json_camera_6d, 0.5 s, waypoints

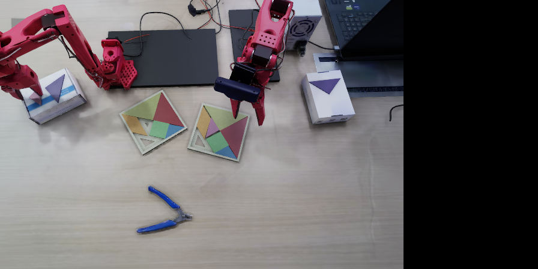R -417 -100 632, 0 33 94, 97 -22 8, 42. L 96 -42 597, -13 67 73, -92 -36 16, 53. Camera 622, 1 -34 -94
{"right": {"position": [-0.417, -0.100, 0.632], "rotation": [-0.233, -0.917, 0.324, 0.972, -0.219, 0.081], "gripper": 0.042}, "left": {"position": [0.096, -0.042, 0.597], "rotation": [-0.371, 0.653, -0.660, -0.919, -0.359, 0.162], "gripper": 0.053}}

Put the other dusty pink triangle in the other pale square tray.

{"right": {"position": [-0.417, -0.099, 0.636], "rotation": [-0.236, -0.916, 0.324, 0.972, -0.220, 0.085], "gripper": 0.042}, "left": {"position": [0.096, -0.042, 0.597], "rotation": [-0.371, 0.648, -0.665, -0.919, -0.361, 0.159], "gripper": 0.053}}
